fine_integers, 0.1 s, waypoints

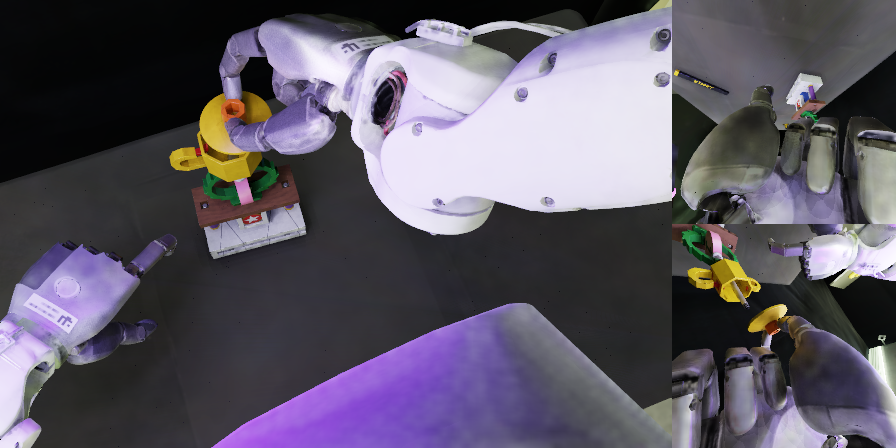R 484 5 346, 25 68 -69, -94 33 -2, 18, tips -28 -82 198, -23 -105 194, -14 -76 99, 6 -79 90, 22 -88 79. L 437 153 147, 27 -22 -94, 77 -54 35, 72, tips -54 57 199, -52 141 199, -18 73 100, 1 74 93, 22 80 85. Camera 187 29 789, 35 -14 -93, -37 -93 0
48431,452,34644,-14011,19645,5763,1815,-2821,-8244,19758,-2318,-10524,19447,-1361,-7635,9948,592,-7902,9019,2223,-8779,7922,43722,15254,14650,24921,12938,2010,7158,-5450,5678,19853,-5173,14055,19947,-1826,7331,9994,100,7418,9303,2157,8033,8534

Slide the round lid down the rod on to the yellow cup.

52784,1520,31213,-13890,19908,5677,0,-2817,-8239,19761,-2309,-10501,19435,-1361,-7635,9948,592,-7902,9019,2223,-8780,7922,43755,15288,14665,24918,12881,1967,7430,-5445,5693,19854,-5163,14032,19948,-1826,7331,9994,107,7407,9315,2157,8033,8534
